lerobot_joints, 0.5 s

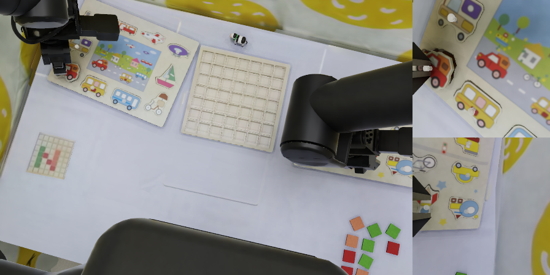R joints -100 -11 144 -108 89 -76 12, 314 -298 78, 8 -62 -78, -99 -13 0, 16. L joints -107 41 -156 -93 66 46 -28, 338 420 39, -26 21 -94, -87 -47 14, 7. Camera 149 20 821, 15 4 -99, 26 -97 0
{"right_j1.pos": -100.3, "right_j2.pos": -10.5, "right_j3.pos": 144.5, "right_j4.pos": -108.2, "right_j5.pos": 89.2, "right_j6.pos": -76.2, "right_j7.pos": 11.8, "right_grip.pos": 15, "left_j1.pos": -106.9, "left_j2.pos": 41.3, "left_j3.pos": -156.4, "left_j4.pos": -92.9, "left_j5.pos": 66.4, "left_j6.pos": 46.2, "left_j7.pos": -27.8, "left_grip.pos": 6}

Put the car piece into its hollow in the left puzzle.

{"right_j1.pos": -100.3, "right_j2.pos": -10.5, "right_j3.pos": 144.5, "right_j4.pos": -108.2, "right_j5.pos": 89.2, "right_j6.pos": -76.2, "right_j7.pos": 11.8, "right_grip.pos": 16, "left_j1.pos": -106.1, "left_j2.pos": 41.3, "left_j3.pos": -156.4, "left_j4.pos": -92.3, "left_j5.pos": 65.5, "left_j6.pos": 45.5, "left_j7.pos": -27.9, "left_grip.pos": 0}
